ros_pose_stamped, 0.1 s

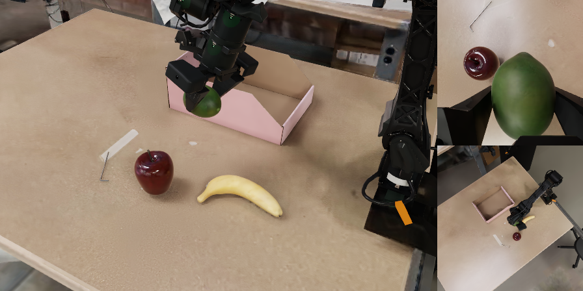R 362 64 171, 29 13 -95, -20 -96 -19, 57. Camera 9 638 607, 38 -68 -63, -87 -49 2
pose: {position: {x: 0.3615, y: 0.0645, z: 0.1708}, orientation: {x: -0.980, y: 0.115, z: -0.137, w: 0.083}}
gripper: {position: 0.0573}

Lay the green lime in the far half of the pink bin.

pose: {position: {x: 0.3722, y: 0.0309, z: 0.1718}, orientation: {x: -0.977, y: 0.140, z: -0.139, w: 0.079}}
gripper: {position: 0.0441}
